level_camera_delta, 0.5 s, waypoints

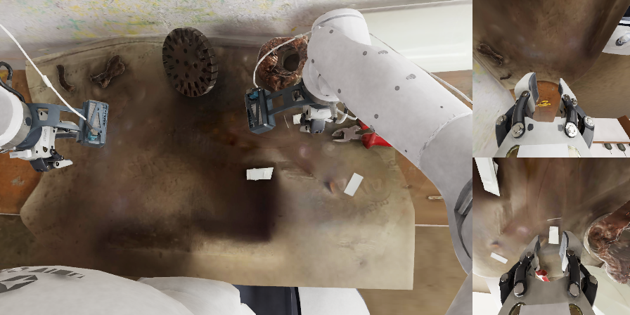R -55 828 273, -30 95 -4, -13 0 99, 38. L -453 697 201, 1 100 0, 0 0 -100, 39. Camera 850, -21 95 23, 98 22 0

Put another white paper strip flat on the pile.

R503505501500500500501 L500500500500500500501
